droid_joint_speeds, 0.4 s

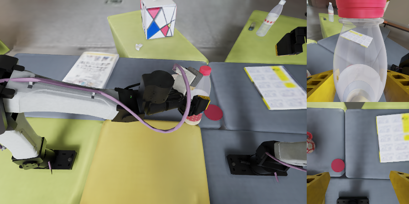R joints -12 78 98 -84 -6 -11, 277 -444 318, 45 1 -89, 1 -100 0, 94. L joints -74 113 76 24 -8 -16, 184 -158 226, 40 -89 -21, -86 -44 24, 65. Camera -79 -18 573, 54 2 -84, 3 -100 -1

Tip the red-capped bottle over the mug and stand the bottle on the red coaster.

[0.00, 0.00, 0.00, 0.00, 0.00, 0.00, 0.00, 0.17, 0.11, 0.28, -0.31, -0.02, -0.66, 0.75]
